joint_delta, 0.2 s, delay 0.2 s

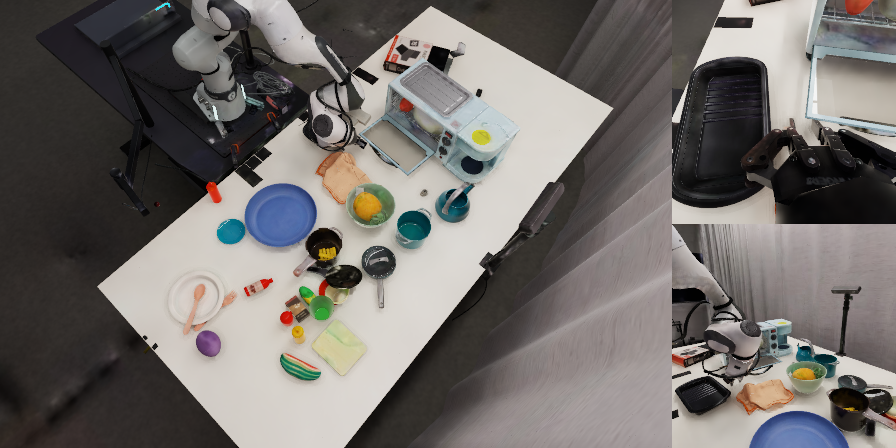R joints 5 25 8 -128 60 142 45, 501 217 28, -5 60 -80, 100 9 0, 35. Camera 1142 -617 1380, -30 34 -89, 74 67 0

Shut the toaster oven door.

R499495500494500498500501
